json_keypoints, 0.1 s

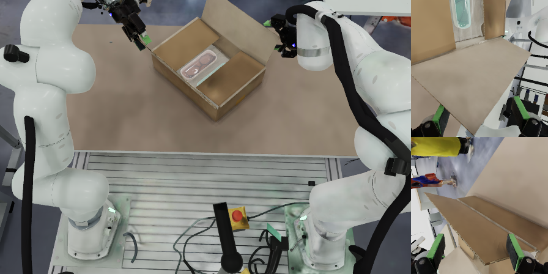R 582 -190 198, 59 59 -55, -39 -39 -83, 87. L 508 233 200, -58 -58 -57, -40 -40 82, 87. Camera -266 0 1111, 44 2 -90, 4 -100 0
{"right": {"points": [511.3, -260.6, 263.8, 602.9, -168.9, 242.3, 561.6, -211.0, 153.0]}, "left": {"points": [577.9, 302.7, 268.2, 486.4, 211.5, 244.1, 529.5, 254.4, 156.0]}}

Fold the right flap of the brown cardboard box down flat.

{"right": {"points": [485.3, -225.2, 277.9, 575.2, -134.9, 245.7, 528.6, -181.9, 161.6]}, "left": {"points": [603.8, 269.7, 280.6, 513.5, 179.7, 248.7, 560.2, 226.4, 164.5]}}
